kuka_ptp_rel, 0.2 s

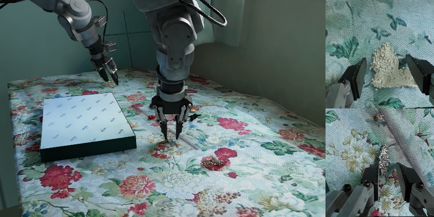R joints 42 68 -119 79 93 -22 -20, 546 -114 14, 12 23 -96, 90 -44 0, 25. L joints -27 -32 92 -89 -138 8 -43, 557 412 11, 38 18 -91, 44 -90 0, 51. Camera 219 -740 367, 41 84 -37, 90 -44 0

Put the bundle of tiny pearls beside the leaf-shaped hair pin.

R: GRIP(26.5)
L: PTP_REL {A1 0.01, A2 0.01, A3 0.08, A4 0.03, A5 0.23, A6 0.00, A7 0.28}
L: GRIP(38.7)
